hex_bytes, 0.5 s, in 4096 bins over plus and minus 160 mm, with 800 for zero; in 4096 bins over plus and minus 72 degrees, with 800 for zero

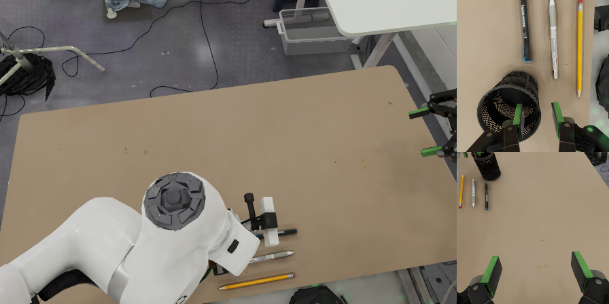R 395 550 306, -79 61 2, 2 -1 100, 82. L -15 653 98, 13 99 1, 16 -1 -99, 36. Camera 752, 0 90 43, 100 0 0

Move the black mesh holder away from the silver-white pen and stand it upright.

8008008008008008000007EF8038868058087FFFFF
